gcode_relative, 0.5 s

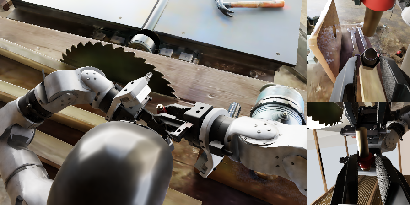R 202 4 260, 30 86 -41, -91 38 14, 19. L 191 0 193, -23 -93 -28, -97 20 13, 25. Camera -73 -72 672, 57 19 -80, 32 -95 0

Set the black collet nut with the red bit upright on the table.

T1 G91 G1 X-1.0 Y4.6 Z-9.0 A0.0 B0.0 C0.0 S0.0
T2 G91 G1 X0.2 Y0.2 Z-0.6 A-0.1 B0.1 C0.0 S0.0
